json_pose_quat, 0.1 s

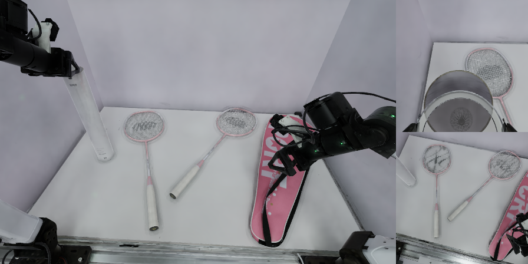R 214 -225 247, 43 36 -83, -64 76 0, 85. L 376 406 410, 80 1 -60, 1 -100 0, 65. Camera -174 7 670, 75 1 -66, 3 -100 2
{"right": {"position": [0.214, -0.225, 0.247], "rotation": [0.276, -0.328, 0.898, 0.101], "gripper": 0.085}, "left": {"position": [0.376, 0.406, 0.410], "rotation": [0.003, -0.895, -0.003, -0.446], "gripper": 0.065}}

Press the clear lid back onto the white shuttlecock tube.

{"right": {"gripper": 0.086}, "left": {"position": [0.401, 0.408, 0.420], "rotation": [0.002, -0.881, -0.004, -0.474], "gripper": 0.058}}
